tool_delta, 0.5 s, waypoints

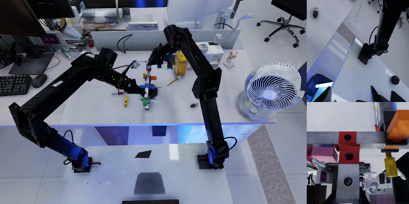R -30 640 664, -73 68 4, -7 -2 -100, 20. L -54 561 413, 85 50 -15, 30 -71 -64, 41. Camera 835, -1 84 54, 100 1 0

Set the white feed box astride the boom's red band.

R505499504500500499480 L500501500500500501501
